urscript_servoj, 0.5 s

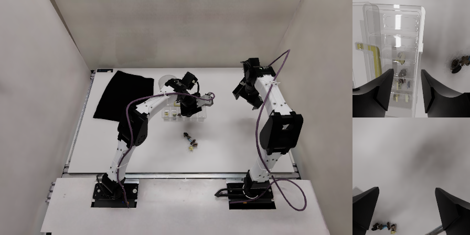R joints 2 106 100 -68 17 44, 388 -316 166, 29 -29 -91, -70 -71 1, 86. L joints -39 130 118 -54 17 47, 387 -44 94, 13 -48 -87, -99 -3 -13, 44. Camera -183 23 954, 52 1 -85, 0 -100 -1
servoj([0.0429, 1.8492, 1.7500, -1.1891, 0.3032, 0.7703]) # right
rq_move(1) # right
servoj([-0.6757, 2.2688, 2.0643, -0.9442, 0.2993, 0.8249]) # left
rq_move(124) # left

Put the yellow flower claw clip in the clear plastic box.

servoj([-0.9432, 1.9272, 1.6403, -0.8667, 0.0323, 0.1288]) # left
rq_move(122) # left
